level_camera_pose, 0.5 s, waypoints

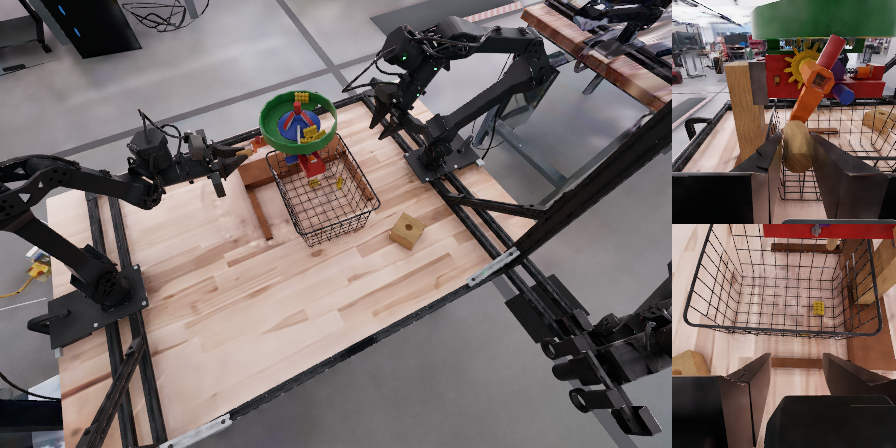R 107 564 590, -52 81 -26, -46 -1 89, 36. L -227 590 533, 90 9 42, 42 2 -91, 19. Camera 774, 1 87 50, 100 -1 0
R527641398448581474454499589036 L443648383590509542542502409019

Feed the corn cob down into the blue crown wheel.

R527641398448581474454498589037 L441641388590509542542502409000
